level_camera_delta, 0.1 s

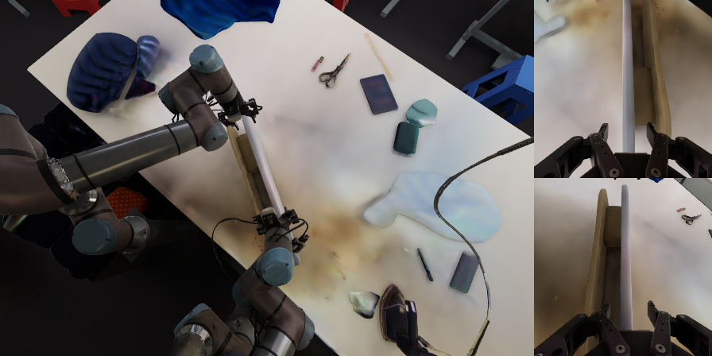R 42 818 41, 5 89 46, 93 -21 31, 63. L -79 785 378, 26 96 -12, -93 21 -31, 64. Camera 974, 0 98 21, 100 0 0

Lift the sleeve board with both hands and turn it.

R501528516500500500501 L508532491500500500499
